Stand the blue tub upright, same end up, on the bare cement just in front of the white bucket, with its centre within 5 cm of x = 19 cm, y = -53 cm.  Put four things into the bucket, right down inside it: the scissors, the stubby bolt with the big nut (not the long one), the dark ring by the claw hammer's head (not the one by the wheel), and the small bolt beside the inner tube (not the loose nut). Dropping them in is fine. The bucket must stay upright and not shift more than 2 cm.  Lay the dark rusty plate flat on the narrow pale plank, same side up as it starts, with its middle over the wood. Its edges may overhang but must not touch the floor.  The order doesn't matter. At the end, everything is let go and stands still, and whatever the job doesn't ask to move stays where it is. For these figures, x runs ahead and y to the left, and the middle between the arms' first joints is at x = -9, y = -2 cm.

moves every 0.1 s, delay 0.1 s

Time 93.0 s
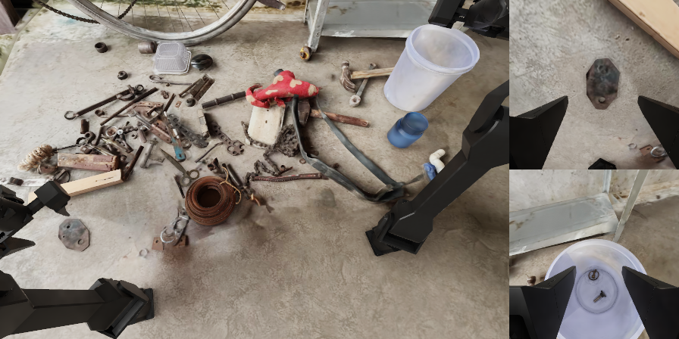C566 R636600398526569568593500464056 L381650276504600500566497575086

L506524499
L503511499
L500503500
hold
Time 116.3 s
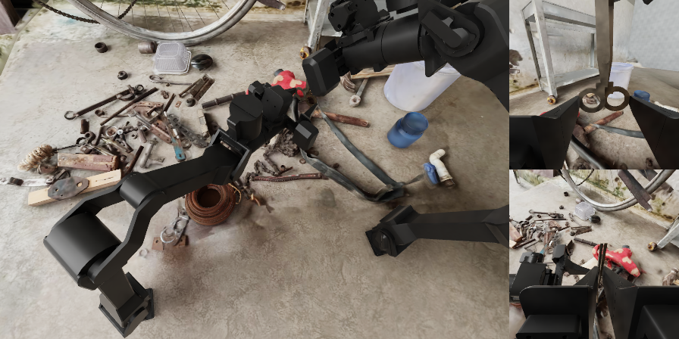C566 R530583347449565556575502566004 L532608344576504565565500424067

L498499498500500500508
L487489488
L476479478
L482484485
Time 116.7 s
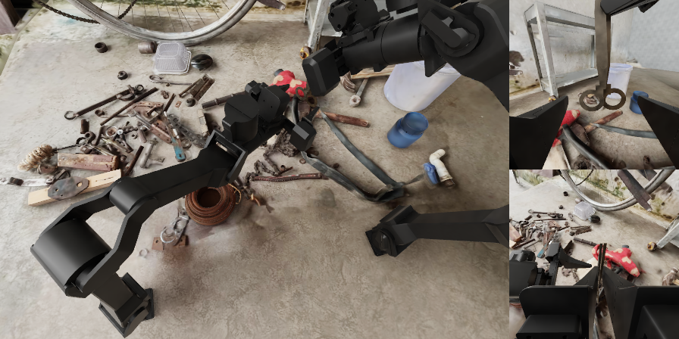C566 R530583347450565556575501566004 L528605341576504565565500424085

L494495495
hold
hold
hold
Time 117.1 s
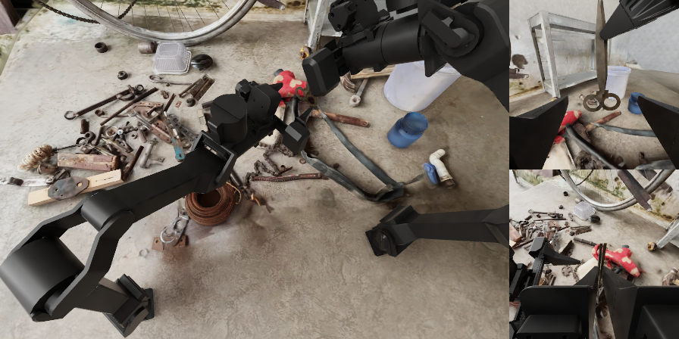C566 R530583347450565556575501566004 L525602338576504565565500424085

hold
R502500505500501500497
R510498518500507502497
R522495536501514503497
R535493553502520505497
R550492566503526506497
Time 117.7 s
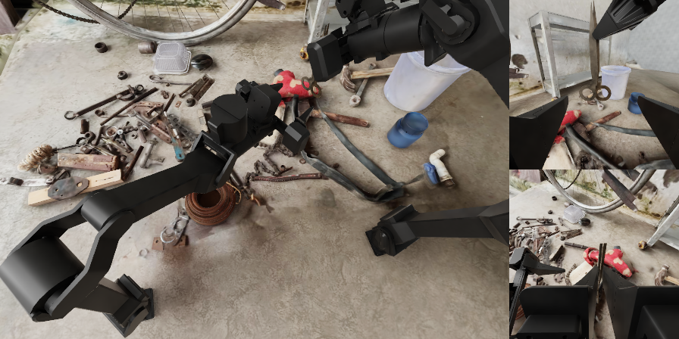C566 R536582357455564563583503556004 L525602338576504565565500424085

R566491572504530507497
R583492572505533507497
R598493567506535507497
R609495558507535507497
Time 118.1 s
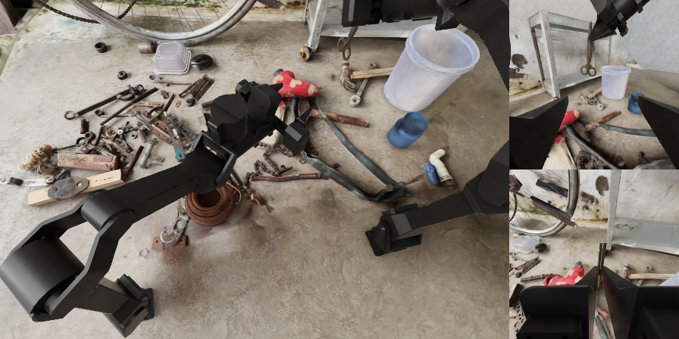C566 R566580385481557580598509517004 L525602338576504565565500424085

R614496545507533506497
R615497531507531505497
R608499519507528505497
R592500509507523504497
